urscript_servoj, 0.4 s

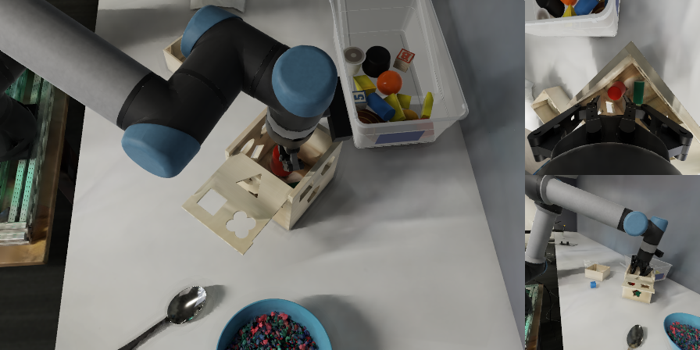R joints -213 -67 83 -96 -78 -42, 600 -174 107, -4 27 -96, 12 -95 -28, 45. Camera 542 -604 841, 2 45 -89, 100 -6 -1
servoj([-3.7225, -1.1627, 1.4520, -1.6694, -1.3665, -0.7283])
rq_move(120)

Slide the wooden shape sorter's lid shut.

servoj([-3.7223, -1.1861, 1.3861, -1.5863, -1.3665, -0.7281])
